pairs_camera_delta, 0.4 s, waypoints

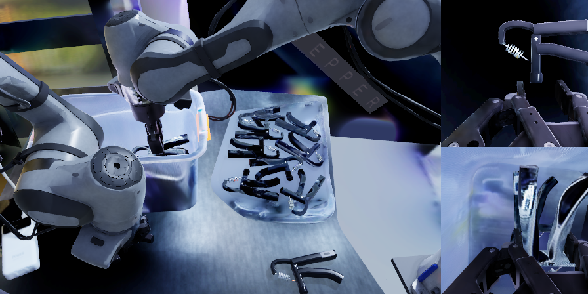R -151 6 900, 11 73 67, 17 65 -74, 46. L -224 221 754, -24 56 79, 86 -25 44, 38. Camera 725, 0 -75 -67

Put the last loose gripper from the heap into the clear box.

R: position x=+3 y=+24 z=+23 rotation rx=+0.3 ry=-0.1 rz=-0.1 grip=-40 | L: position x=+0 y=+4 z=+6 rotation rx=+0.5 ry=+0.3 rz=-0.1 grip=-1
